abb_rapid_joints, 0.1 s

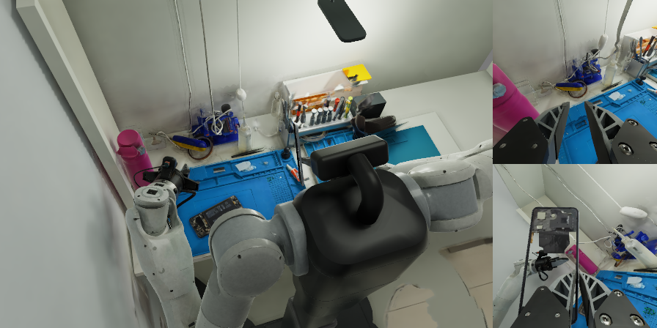R joints -52 -22 -6 -103 105 -30 47, 323 -69 184, 46 87 16, 66 -22 -72, 4. L joints 113 -65 -120 -129 -5 45 -49, 388 277 210, 76 -36 -54, -46 -88 -7, 22. Camera -252 271 1168, 52 -15 -84, -28 -96 0
T_ROB_R: MoveAbsJ [-51.8,-22.3,-5.7,-103.2,105.1,-29.9,46.7], vmax, fine, tool0;
T_ROB_R: g_MoveTo 3.8;
T_ROB_L: MoveAbsJ [113.1,-65.4,-119.5,-128.8,-5.0,45.1,-48.6], vmax, fine, tool0;
T_ROB_L: g_MoveTo 21.7;

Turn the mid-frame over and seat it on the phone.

T_ROB_R: g_MoveTo 0.0;
T_ROB_L: MoveAbsJ [118.6,-67.2,-127.8,-133.6,1.1,45.9,-45.9], vmax, fine, tool0;
T_ROB_L: g_MoveTo 21.8;
